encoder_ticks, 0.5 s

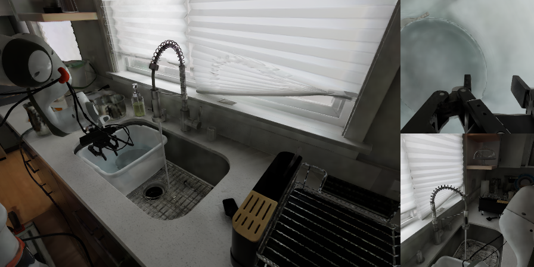R joints 21 27 19 -121 -38 142 5, 457 337 -92, 15 -18 -97, -88 42 -22, 49. Camera 136 -553 543, 64 56 -52, 65 -76 -1
2284,2354,2264,674,1612,3661,2110,49

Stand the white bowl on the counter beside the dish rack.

2298,2371,2254,699,1588,3642,2098,49
